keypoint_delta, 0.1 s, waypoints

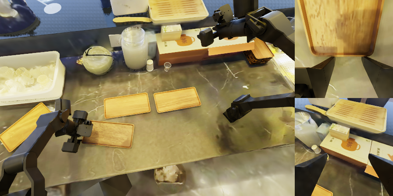R 267 449 535, -38 66 65, 86 -3 52, 86. L -327 717 139, 0 100 0, -9 0 -100, 56. Camera 732, 0 91 42, 100 0 0

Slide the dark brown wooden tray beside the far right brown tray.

R500500500499499500499499500 L515500500500500495500500505
